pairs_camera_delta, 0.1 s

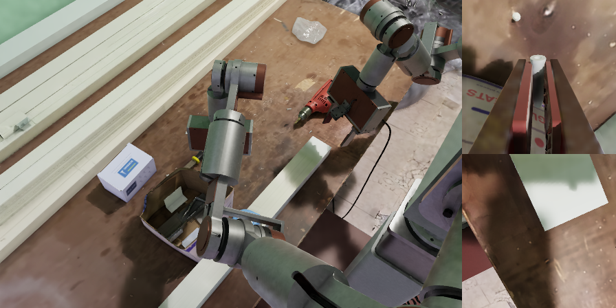R 283 -62 997, -23 64 74, -42 -75 51, 78. L -25 29 985, 0 63 77, 99 9 -7, 5. Camera 914, 0 -57 -82

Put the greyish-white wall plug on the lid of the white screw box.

R: position x=+0 y=+0 z=+0 grip=-2 | L: position x=-15 y=-5 z=+1 rotation rx=+1.0 ry=-2.3 rz=-2.2 grip=-5
